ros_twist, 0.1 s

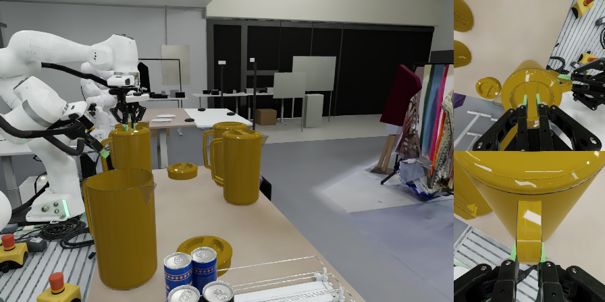R 189 223 193, 57 31 -76, 48 -88 0, 20. L 287 275 267, 0 0 -100, -93 -36 0, 21. Camera 352 -964 503, 24 93 -26, 97 -25 0

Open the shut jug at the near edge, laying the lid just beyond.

right_twist: {linear: {x: 0.000, y: 0.000, z: 0.000}, angular: {x: 0.00, y: 0.00, z: 0.00}}
right_gripper: {position: 0.000}
left_twist: {linear: {x: 0.000, y: 0.000, z: 0.000}, angular: {x: 0.04, y: 0.00, z: 0.65}}
left_gripper: {position: 0.000}
